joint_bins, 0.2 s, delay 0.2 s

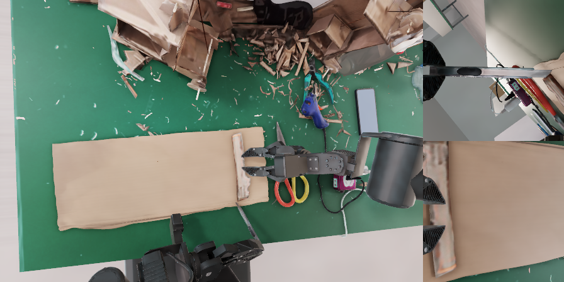R joints -57 -59 101 -127 -34 40 16, 238 -76 35, -5 47 -88, 100 2 -5, 27. L joints 40 28 -21 -103 129 57 16, 28 -66 111, 7 -99 -14, 77 -4 63, 12. Camera 282 200 695, 1 -26 -97, -1 -97 26

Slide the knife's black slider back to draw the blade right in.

134 131 106 130 74 150 92 71 129 128 128 126 129 127 129 0
